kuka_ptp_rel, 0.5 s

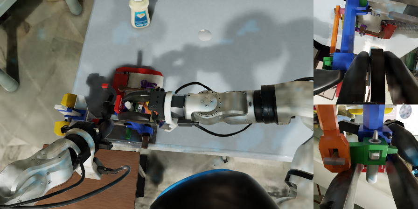R joints -100 -65 101 -22 -89 13 0, 300 42 190, 42 87 -24, -89 44 5, 33. L joints -110 89 -98 -27 54 -26 -13, 291 91 148, 52 -49 -70, 44 86 -27, 12. Camera 111 33 661, 33 -11 -94, -32 -95 0

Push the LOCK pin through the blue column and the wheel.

R: PTP_REL {A1 0.28, A2 0.23, A3 -0.19, A4 0.32, A5 -0.42, A6 0.46, A7 -0.05}
R: GRIP(48.3)
L: PTP_REL {A1 0.00, A2 -0.02, A3 0.01, A4 0.00, A5 0.00, A6 0.00, A7 -0.05}
L: GRIP(0.0)
